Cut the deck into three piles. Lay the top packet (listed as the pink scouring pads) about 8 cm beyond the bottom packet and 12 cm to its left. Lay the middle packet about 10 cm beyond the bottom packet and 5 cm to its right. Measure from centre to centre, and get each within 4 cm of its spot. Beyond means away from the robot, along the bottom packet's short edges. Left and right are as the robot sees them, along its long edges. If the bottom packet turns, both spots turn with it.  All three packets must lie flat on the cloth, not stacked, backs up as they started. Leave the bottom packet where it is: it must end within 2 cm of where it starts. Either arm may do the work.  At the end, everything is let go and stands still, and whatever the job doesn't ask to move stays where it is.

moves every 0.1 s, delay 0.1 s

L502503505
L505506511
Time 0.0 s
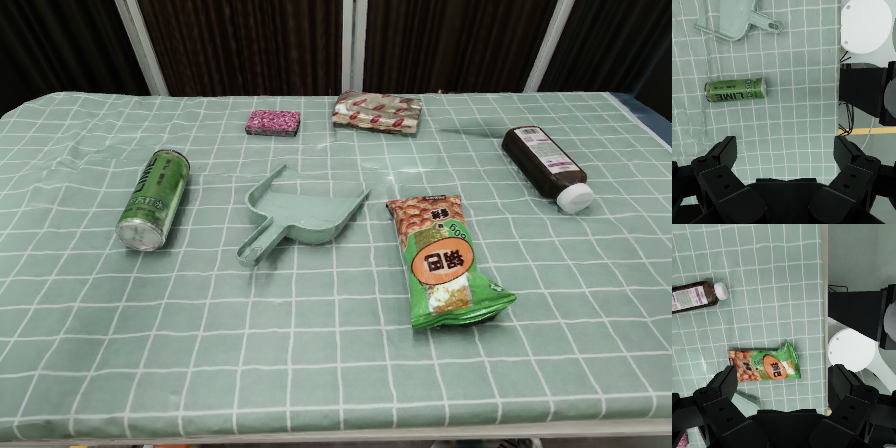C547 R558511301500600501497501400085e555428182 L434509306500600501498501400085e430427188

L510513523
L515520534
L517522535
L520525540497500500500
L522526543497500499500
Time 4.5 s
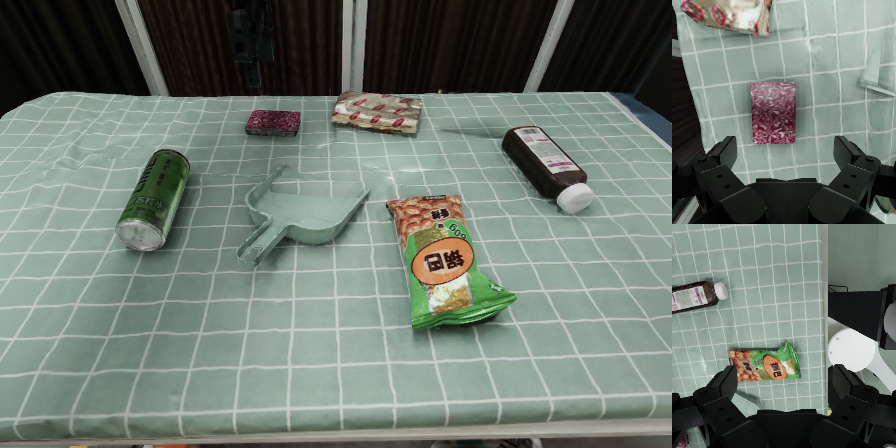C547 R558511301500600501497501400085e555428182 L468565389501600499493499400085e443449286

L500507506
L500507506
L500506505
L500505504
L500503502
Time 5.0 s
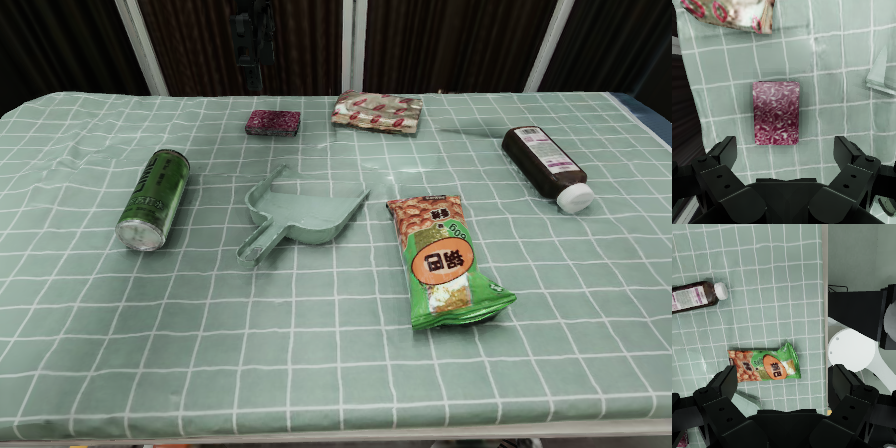C547 R558511301500600501497501400085e555428182 L468566390500600499493499400085e443450287

hold
hold
L499498499
L499498499
hold
hold
L500499498
L500499498
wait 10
L500504499500501499492
L501509500500501499492
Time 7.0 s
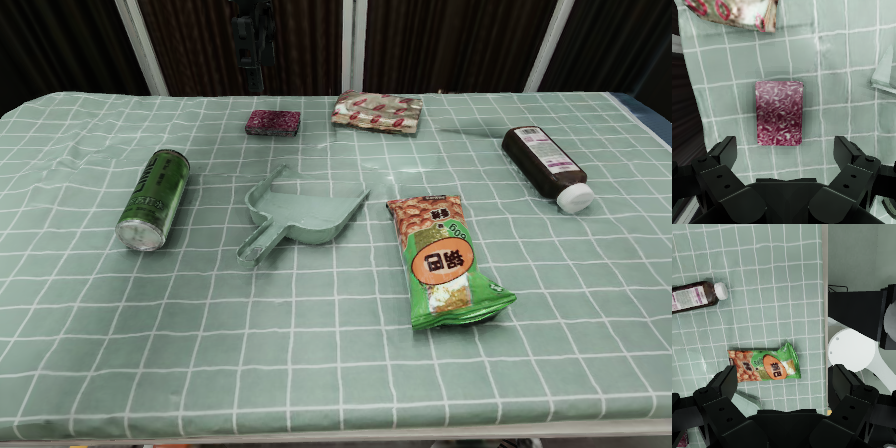C547 R558511301500600501497501400085e555428182 L468567391499600500494500400082e443451287

L503522502500501499495
L506531505
L506531506
L506534508
L506532509
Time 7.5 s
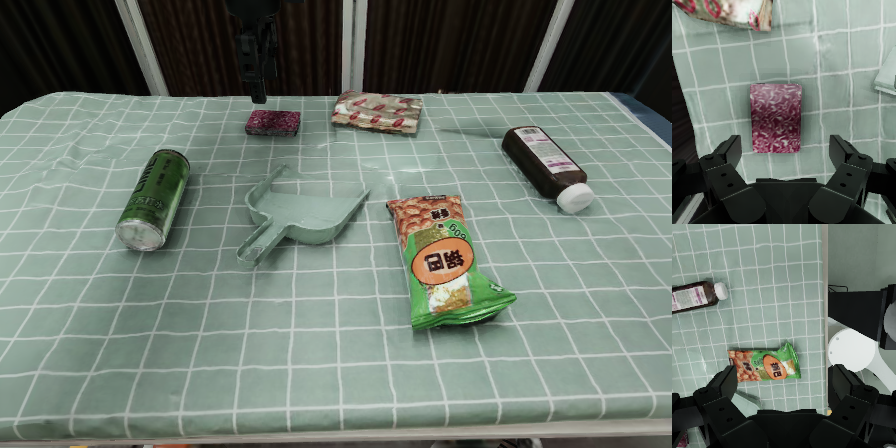C547 R558511301500600501497501400085e555428182 L469573389500600499493499400077e444453289

L505529511
L504523512
L504520513
L503518513
L503517512
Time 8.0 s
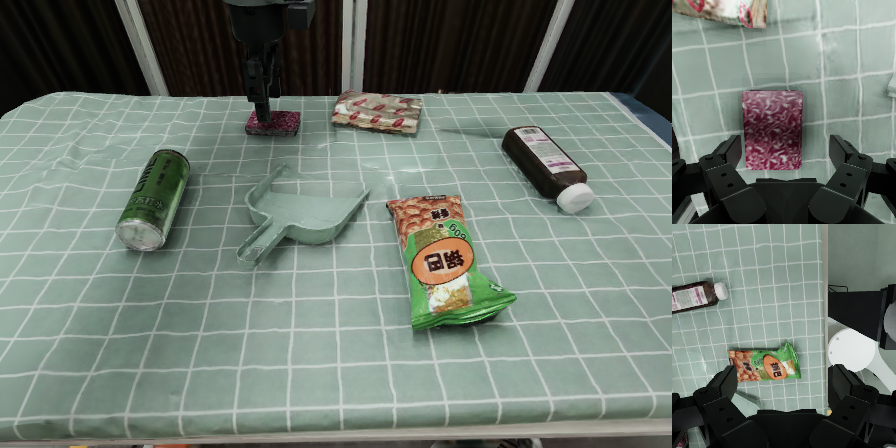C547 R558511301500600501497501400085e555428182 L470580389500600499493499400077e444456291

L503518512
L503516512
L503516512
L502516512
L502514511
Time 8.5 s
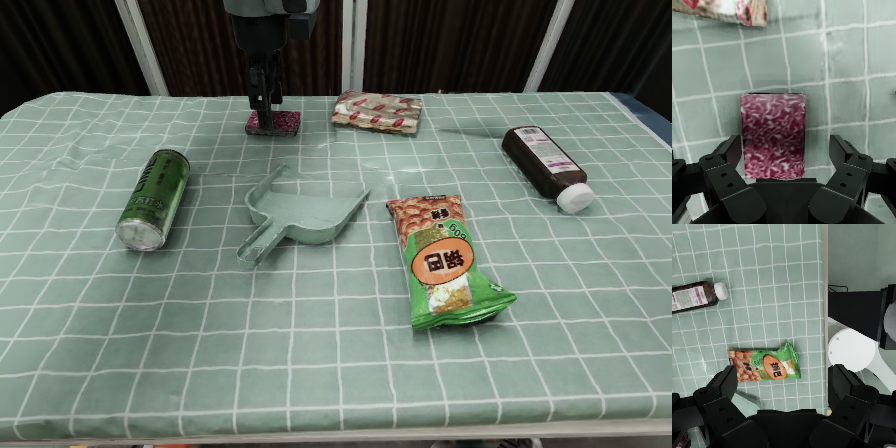C547 R558511301500600501497501400085e555428182 L470583390500600499493499400077e445458292

L502512511
L502509511
L502508511
L501507511
L501508511
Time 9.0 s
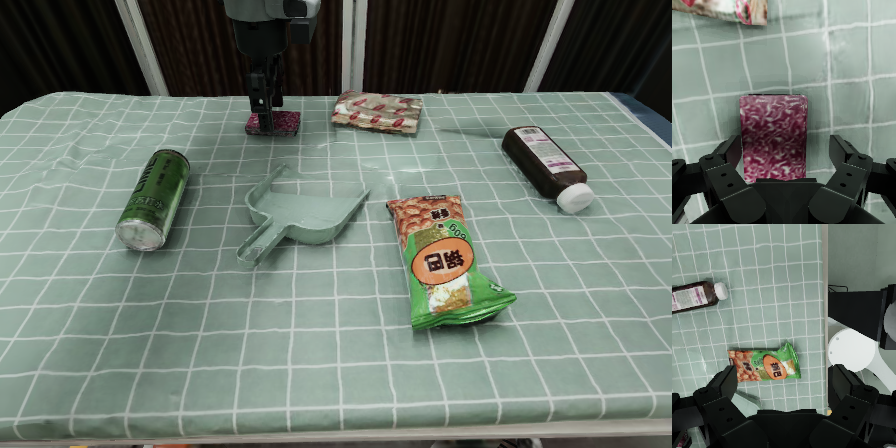C547 R558511301500600501497501400085e555428182 L470584390500600499493499400077e445459293

L501508509
L501507507
L501504504
L501501502
hold
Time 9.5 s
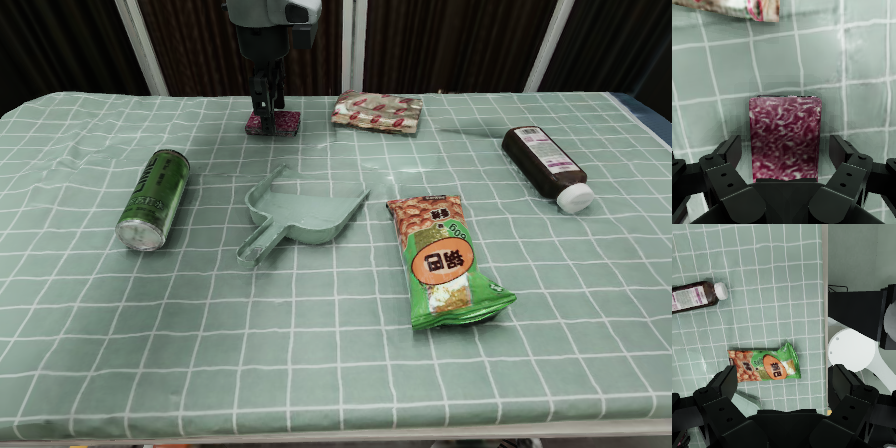C547 R558511301500600501497501400085e555428182 L471586393500600500493500400077e445462294

L500497499
L499497498
L499498498
L499498497
L499498497
L499498497
L499498497
L499498497
L499498497
L499498497
L499498497
L499498497
L499499497
